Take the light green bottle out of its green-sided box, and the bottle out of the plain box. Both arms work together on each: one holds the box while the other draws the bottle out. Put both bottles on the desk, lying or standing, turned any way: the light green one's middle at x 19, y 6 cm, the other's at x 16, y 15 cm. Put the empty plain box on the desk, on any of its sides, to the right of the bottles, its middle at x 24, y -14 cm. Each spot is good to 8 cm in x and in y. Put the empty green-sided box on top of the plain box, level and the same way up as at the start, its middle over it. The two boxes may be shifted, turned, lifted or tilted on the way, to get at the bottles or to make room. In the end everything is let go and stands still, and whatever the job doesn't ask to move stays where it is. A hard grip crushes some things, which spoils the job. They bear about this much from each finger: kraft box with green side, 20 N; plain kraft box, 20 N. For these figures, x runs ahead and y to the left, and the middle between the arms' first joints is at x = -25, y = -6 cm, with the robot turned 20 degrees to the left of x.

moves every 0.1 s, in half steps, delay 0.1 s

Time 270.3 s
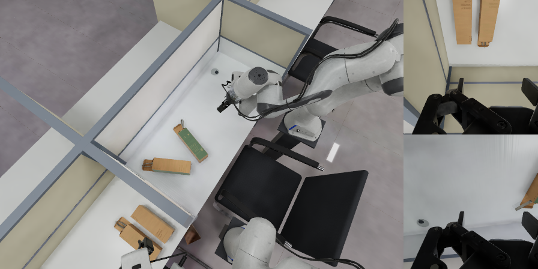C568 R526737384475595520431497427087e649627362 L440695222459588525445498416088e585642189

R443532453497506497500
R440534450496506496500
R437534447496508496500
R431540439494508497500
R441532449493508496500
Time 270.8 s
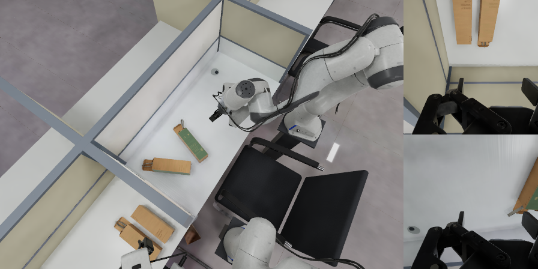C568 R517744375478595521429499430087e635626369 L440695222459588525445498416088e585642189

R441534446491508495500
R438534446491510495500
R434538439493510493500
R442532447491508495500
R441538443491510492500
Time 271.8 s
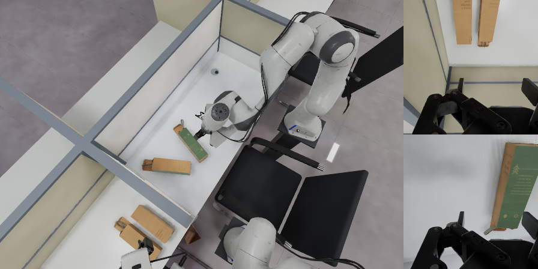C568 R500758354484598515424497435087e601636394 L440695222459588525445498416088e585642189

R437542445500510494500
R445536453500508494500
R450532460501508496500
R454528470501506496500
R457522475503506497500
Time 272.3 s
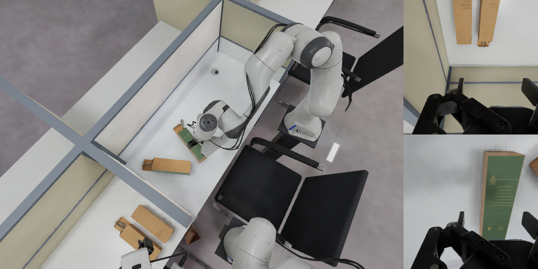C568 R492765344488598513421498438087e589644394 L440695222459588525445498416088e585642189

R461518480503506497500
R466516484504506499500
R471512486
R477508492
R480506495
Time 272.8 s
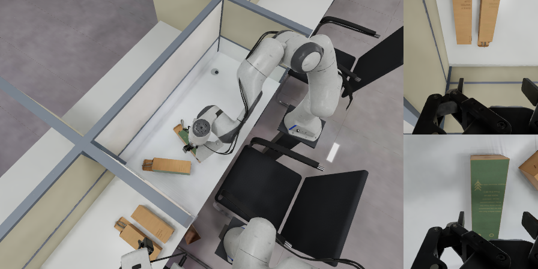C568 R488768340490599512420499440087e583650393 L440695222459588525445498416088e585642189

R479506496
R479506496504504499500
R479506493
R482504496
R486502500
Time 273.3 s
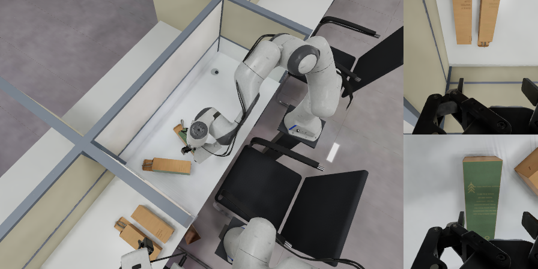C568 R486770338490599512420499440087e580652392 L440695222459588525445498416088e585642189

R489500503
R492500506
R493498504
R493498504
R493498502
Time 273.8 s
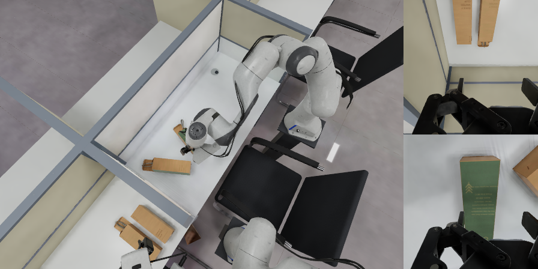C568 R485770338491599512419500441087e580653392 L440695222459588525445498416088e585642189

R496498501
hold
hold
hold
hold
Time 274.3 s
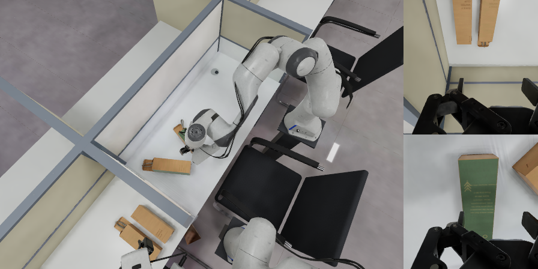C568 R484770338491599514419501442087e579653391 L440695222459588525445498416088e585642189

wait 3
R499504504
R496506510
R492514523499496501500
R489520534
R487526543499494501500
R484532548496492501500
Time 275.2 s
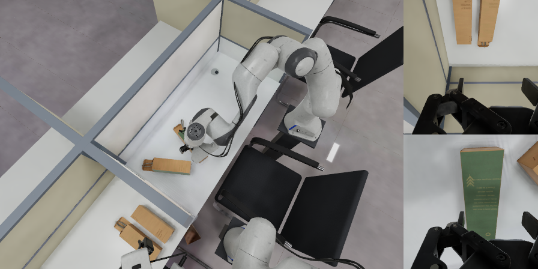C568 R483771342490598516419501442087e579654391 L440695222459588525445498416088e585642189

R487530543496490501500
R489526537494490500500
R495518523494490500500
R499510510496492501500
R500508500496492501500
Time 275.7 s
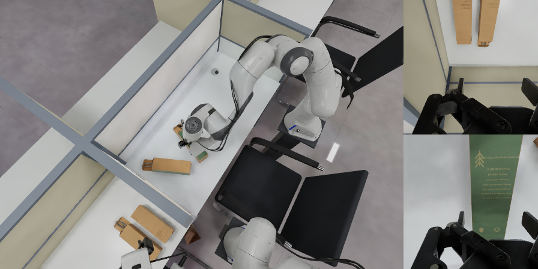C568 R481776350490598515420501441087e578656394 L440695222459588525445498416088e585642189

R503510497497492500500
R503516497497492500500
R503524497497494500500
R501532496496494501500
R501538496496494501500
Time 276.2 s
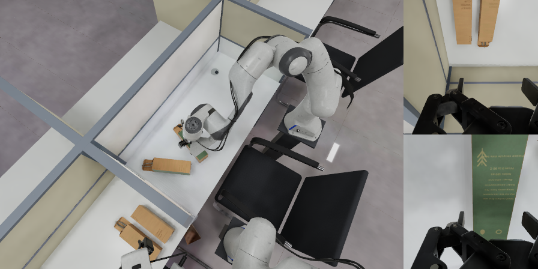C568 R481778350491598515420502440087e577657395 L440695222459588525445498416088e585642189

R501538496497494503500
R503538494
R503530494
R504524493
R503514494
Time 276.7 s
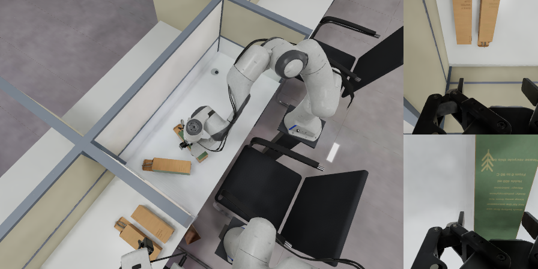C568 R481785350490598515421502438087e575660395 L440695222459588525445498416088e585642189

R501506496
R500502494
R500500494
R501500496
R506500497
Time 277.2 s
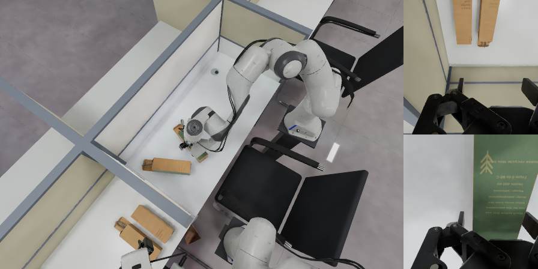C568 R481786350490598514422501438087e575660394 L440695222459588525445498416088e585642189

R506500500500500500474
R504498501500500500474
R503496503500500500476
R503496503500500500486
R503496503
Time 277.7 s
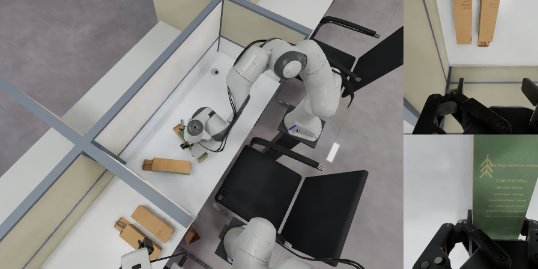C568 R481787349489599513422500438063e575660394 L440695222459588525445498416088e585642189

R503496503
R503496503
R503496503
R503496503
R501496501
R500496500
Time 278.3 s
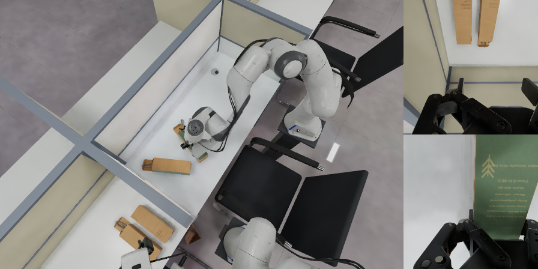C568 R482787350489598514422500438061e575660394 L440695222459588525445498416088e585642189

R499496499
R499496499
hold
R501490501
R503482503
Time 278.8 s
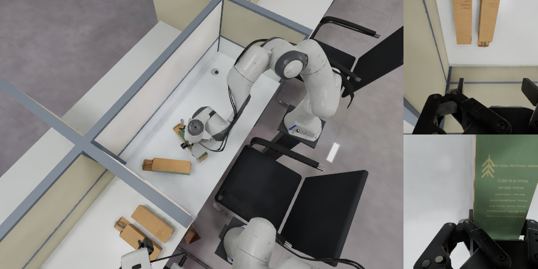C568 R482786350489598514422500438061e575659394 L440695222459588525445498416088e585642189

R506472506
R509464505
R509468503
R510474501
R510484498
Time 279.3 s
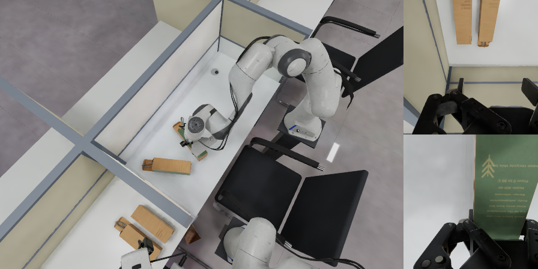C568 R481782351488598514421499439061e577657394 L440695222459588525445498416088e585642189

R510492498
R508498497500496494500
R508498497499496496500
R506498497499496496500
R506498497
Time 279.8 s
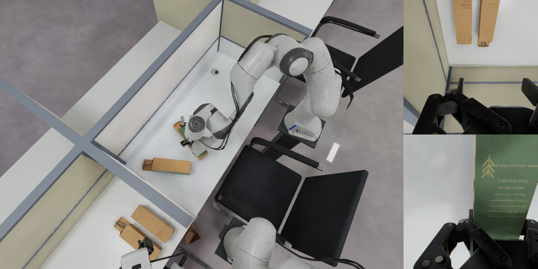C568 R482780351488598514421499439061e578656394 L440695222459588525445498416088e585642189

R504498499
R504498499
hold
hold
hold
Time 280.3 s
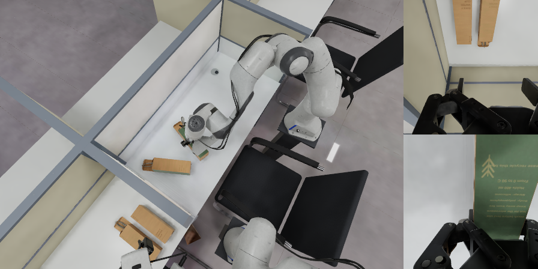C568 R482780351489599513422500438061e578656395 L440695222459588525445498416088e585642189

hold
hold
R502498507500496500500
R506496514500492500500
R513488532500480500500
R521480548500472500500
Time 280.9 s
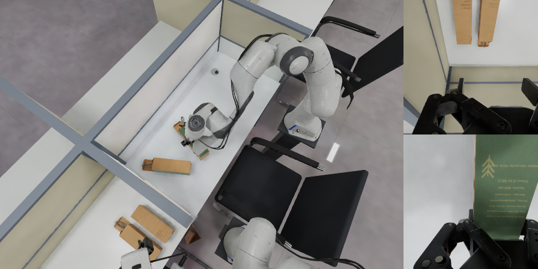C568 R483780352490599513423501436061e579655396 L440695222459588525445498416088e585642189

R530470565500460503500
R537464574500452503500
R532472556499464504500
R535474559500462503500
R536478557499456501500
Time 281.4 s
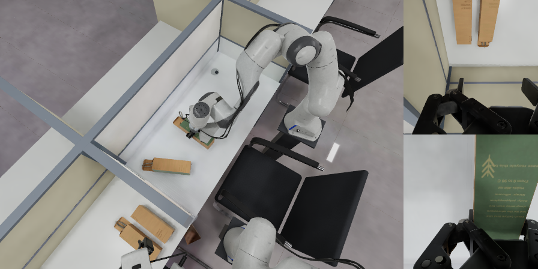C568 R488776364488599511440502420061e585650403 L440695222459588525445498416088e585642189

R541482564499448499500
R541484573500446497500
R542490577500446497500
R541492576500446497500
R538494573500444497500
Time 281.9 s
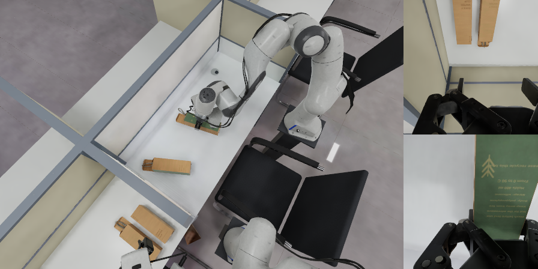C568 R495775378490599507468504405061e593645409 L440695222459588525445498416088e585642189

R537492571500444497500
R534492571500444497500
R534492571500444497500
R533490573500444497500
R533490573500444497500
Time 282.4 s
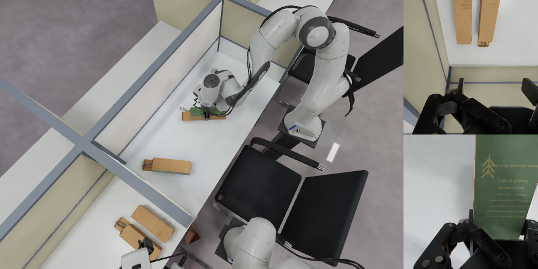C568 R504776393494600504504505400061e600643417 L440695222459588525445498416088e585642189

R531490574501446496500
R531490574503446497500
R531490574504446496500
R531490577504444496500
R531490577504444496500
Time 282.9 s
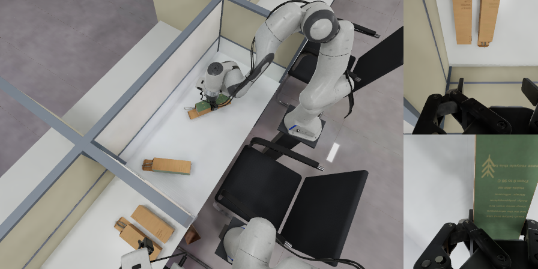C568 R512777408498600502538503408061e607643423 L440695222459588525445498416088e585642189

R530490579503444494500
R528490580503444494500
R524492576504448496500
R512492554501462499500
R509492545506466497500
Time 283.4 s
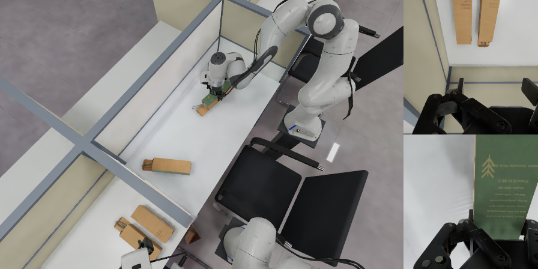C568 R520777423503600503567500426061e613642427 L440695222459588525445498416088e585642189

R505490538507468496500
R501488537510470496500
R495482537517474491500
R491476538527478487500
R482468530536484482500
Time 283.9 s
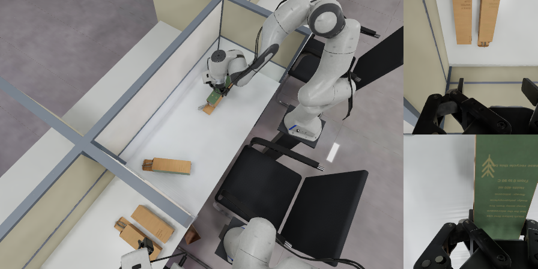C568 R525778428510599507579497439061e614642427 L440695222459588525445498416088e585642189

R474462522545488479500
R468460516546494481500
R466462515544498484500
R466468518534500491500
R469476520525502497500
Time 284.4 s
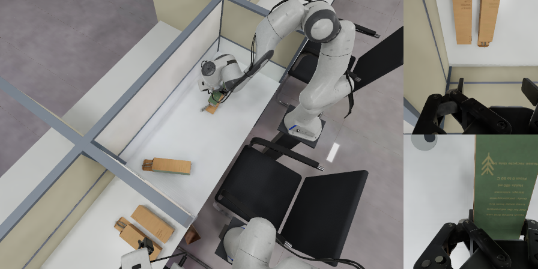C568 R526773428524593527583495444061e607642422 L440695222459588525445498416088e585642189

R471486525517502503500
R474490525514504505500
R475494523510502507500
R475494520510502507500
R473494516510502507500
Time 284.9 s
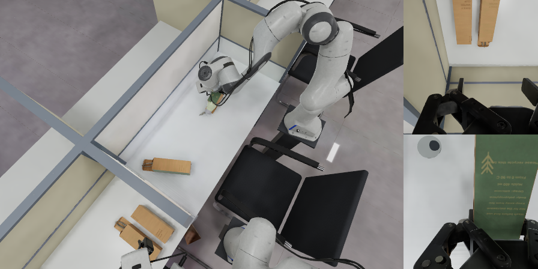C568 R525772430527590533583496444061e604642420 L440695222459588525445498416088e585642189

R476496510507502507500
R483498506
R490500502
R496502501
hold
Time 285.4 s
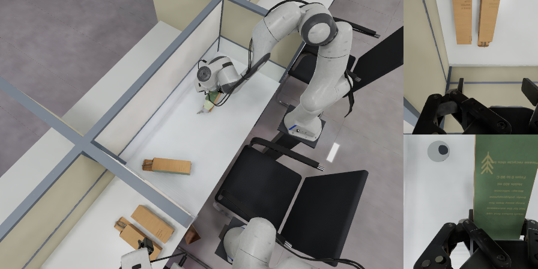C568 R522771431525590537582500443061e603643419 L440695222459588525445498416088e585642189

hold
R500504497
R500504497
R500504497
R500504497
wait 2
R501502499
R503502497
R504506499496500501500
R503510500492500503500
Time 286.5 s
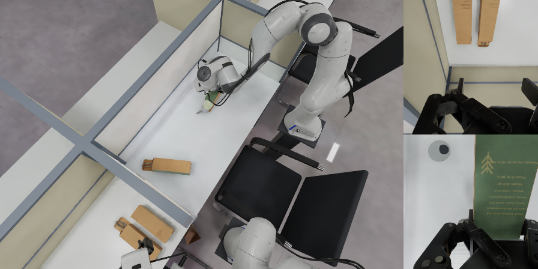C568 R522771431524590536582501443061e603643419 L440695222459588525445498416088e585642189

R504520501482500510500
R506528503473500516500
R510536504464498520500
R513540501457498525500
R514540497452498526500
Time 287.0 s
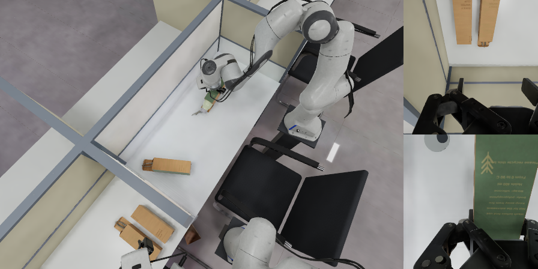C568 R521776433515596525582502443061e607643423 L440695222459588525445498416088e585642189

R511542494451498528500
R508540491451498528500
R504538487452498529500
R500530486459498525500
R497522483466498520500
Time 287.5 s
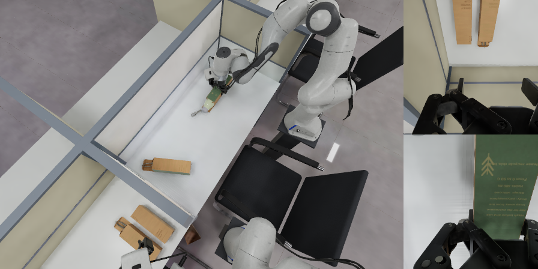C568 R524785435498600499582501442061e616646434 L440695222459588525445498416088e585642189

R493510482476498513500
R491502480483498509500
R493500479489498506500
R493500479492498503500
R494498480492498503500
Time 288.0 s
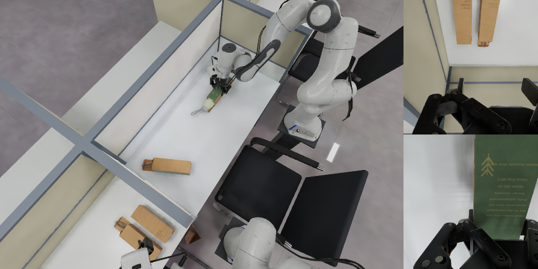C568 R524787435491599489581501442061e621650440 L440695222459588525445498416088e585642189

R495498482493496502500
R495498482493496502526
R497498486494498500526
R498498493496498501524
R501498501500500500515
